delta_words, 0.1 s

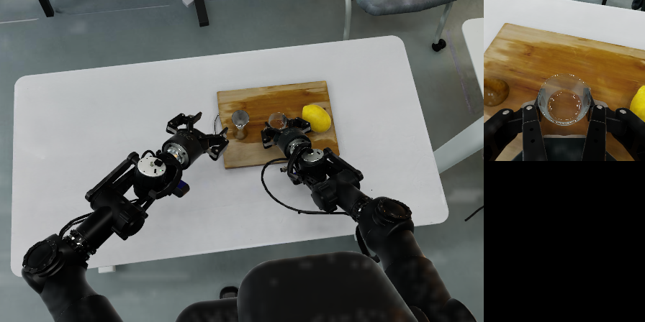R 98 1162 463, -28 66 69, 93 0 37, 51. L -72 998 397, 44 57 69, -85 0 53, 73. Camera 1206, 0 96 29, 100 0 0

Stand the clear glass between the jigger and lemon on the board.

R left 2 down 1 open 17 L right 0 open 1
